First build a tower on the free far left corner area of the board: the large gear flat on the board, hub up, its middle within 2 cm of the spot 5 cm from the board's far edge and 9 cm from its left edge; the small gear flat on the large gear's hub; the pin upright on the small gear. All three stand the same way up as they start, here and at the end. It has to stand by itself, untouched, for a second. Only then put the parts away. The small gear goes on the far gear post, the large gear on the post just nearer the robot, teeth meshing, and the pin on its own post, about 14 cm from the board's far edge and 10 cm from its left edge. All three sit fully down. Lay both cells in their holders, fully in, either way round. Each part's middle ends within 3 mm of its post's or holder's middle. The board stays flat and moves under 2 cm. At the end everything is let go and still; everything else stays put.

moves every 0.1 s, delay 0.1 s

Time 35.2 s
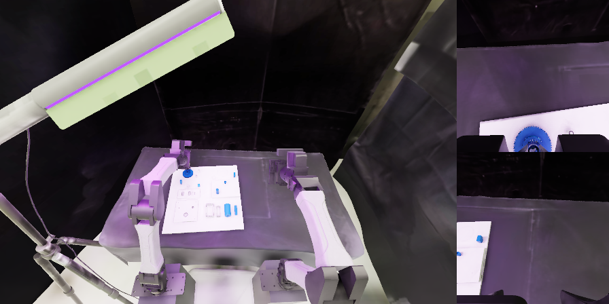C548 R559668363497566575600500503074 L447707407504575567600500495012

L499514498
L499513498
L499512498
L499512498
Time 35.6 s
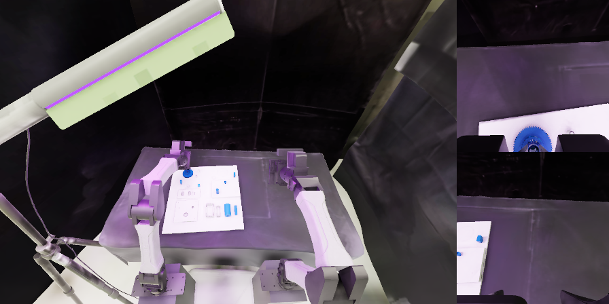C548 R559668363497566575600500503074 L447707407504574567600500495012

L499512498
L499511498
L499510498
L499509499
L500509499
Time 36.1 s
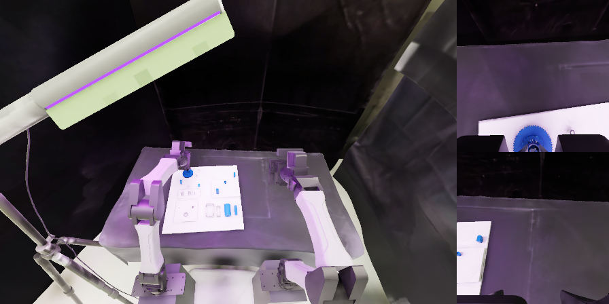C548 R559668363497566575600500503074 L447708407504575566600500495012

L500508499
L500505499
L500502500
hold
